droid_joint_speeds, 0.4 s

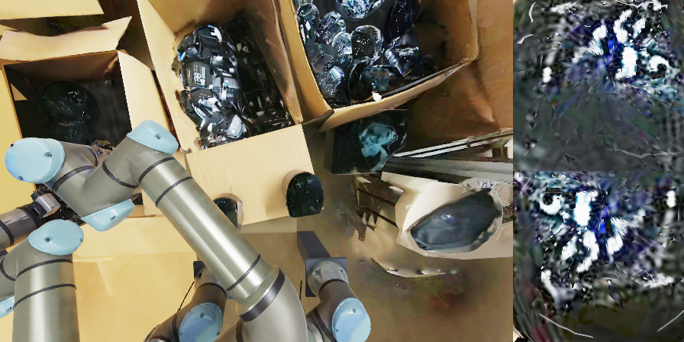R joints 132 -41 53 -101 -81 98, 476 446 444, -12 12 -99, 82 58 -3, 88. L joints 126 -77 111 -126 -108 271, 390 566 448, 18 -25 -95, -81 -58 -1, 88. Camera 530 49 1089, -13 -1 -99, -3 -100 1

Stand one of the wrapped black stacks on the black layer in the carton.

[0.06, 0.13, -0.22, 0.08, -0.01, 0.08, 0.00, 0.10, 0.10, -0.12, 0.06, -0.01, 0.11, 0.00]
